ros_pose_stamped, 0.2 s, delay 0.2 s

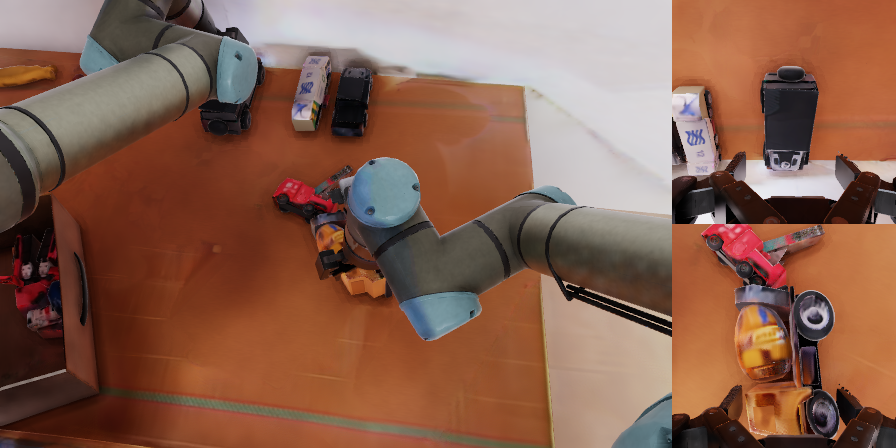R 412 -1 51, 23 9 -97, 34 -94 0, 88. L 762 266 155, 39 -3 -92, 11 99 1, 86. Camera -7 -16 856, 52 7 -85, 4 -100 -5
right_pose: {position: {x: 0.4121, y: -0.0008, z: 0.0512}, orientation: {x: -0.978, y: -0.170, z: -0.121, w: 0.023}}
right_gripper: {position: 0.0876}
left_pose: {position: {x: 0.7622, y: 0.2663, z: 0.1550}, orientation: {x: 0.053, y: 0.978, z: -0.005, w: 0.202}}
left_gripper: {position: 0.0859}

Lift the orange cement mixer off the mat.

right_pose: {position: {x: 0.4125, y: -0.0005, z: 0.0456}, orientation: {x: -0.978, y: -0.170, z: -0.121, w: 0.023}}
left_pose: {position: {x: 0.7620, y: 0.2661, z: 0.1548}, orientation: {x: 0.054, y: 0.978, z: -0.005, w: 0.203}}
left_gripper: {position: 0.0854}
